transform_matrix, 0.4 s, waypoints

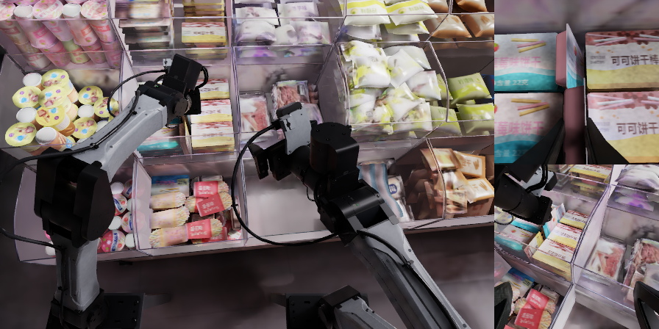R 345 -109 450, 74 47 -48, 53 -85 -1, 98. L 533 111 293, 59 7 -80, 11 -99 0, 17. Camera 58 -25 971, 39 -6 -92, 0 -100 7
right matrix: 0.409 0.528 0.744 0.345 0.249 -0.849 0.466 -0.109 0.878 -0.005 -0.479 0.450; gripper: 0.098
left matrix: 0.798 0.112 0.593 0.533 0.088 -0.994 0.069 0.111 0.597 -0.003 -0.802 0.293; gripper: 0.017

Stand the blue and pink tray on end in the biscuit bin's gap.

left matrix: 0.787 0.113 0.607 0.527 0.095 -0.994 0.062 0.114 0.610 0.008 -0.792 0.292; gripper: 0.010
